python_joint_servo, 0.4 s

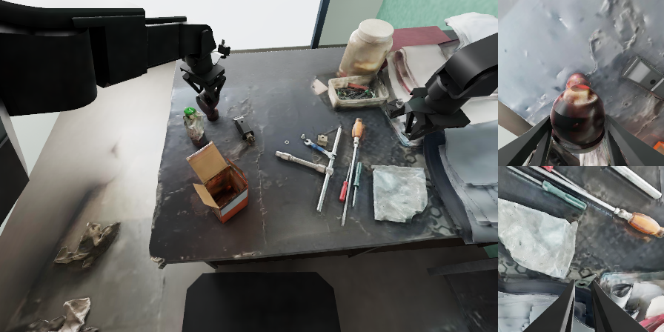R joints -63 53 73 -76 -49 71 63, 539 -345 137, 0 -1 -100, 100 9 0, 17. L joints 77 -11 -110 34 96 -12 -67, 722 152 98, 0 1 -100, -58 -81 0, 54. Torso joints 63. Base. Camera 217 27 548, 50 1 -86, 0 -100 -2
right.servo_j([-1.091, 0.927, 1.268, -1.334, -0.856, 1.241, 1.096])
right.gripper.move(0.017)
left.servo_j([1.341, -0.199, -1.914, 0.585, 1.676, -0.217, -1.165])
left.gripper.move(0.054)
torso.move(0.063)
base.move(0.000, 0.000, 0.000)

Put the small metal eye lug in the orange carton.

right.gripper.move(0.013)
left.servo_j([1.334, -0.192, -1.914, 0.570, 1.675, -0.226, -1.160])
left.gripper.move(0.013)
